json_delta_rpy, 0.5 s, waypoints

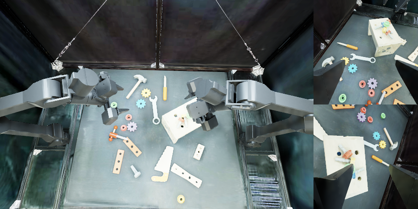R 87 -135 260, 24 47 -85, 83 36 43, 60. L 101 122 286, 21 -72 -66, -96 -29 2, 86. Camera -158 2 889, 37 -1 -93, 0 -100 1

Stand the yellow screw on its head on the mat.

{"right": {"position": {"x": -28.8, "y": -3.9, "z": -36.7}, "rotation": {"roll": -23.4, "pitch": -8.1, "yaw": 33.1}, "grip": 0.50}}
